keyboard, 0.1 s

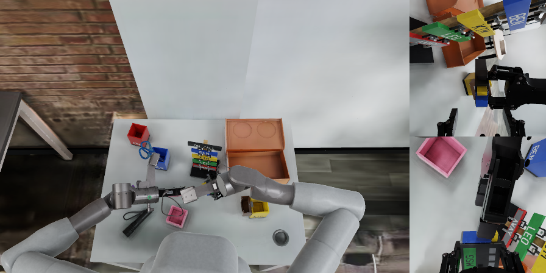R 28 1090 340, -22 95 22, -28 -28 92, 56. L -32 1083 322, 95 28 16, 31 -94 -17, 69. Camera 1214, 0 89 45, 100 0 0

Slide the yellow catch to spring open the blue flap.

R> x41 L> x3
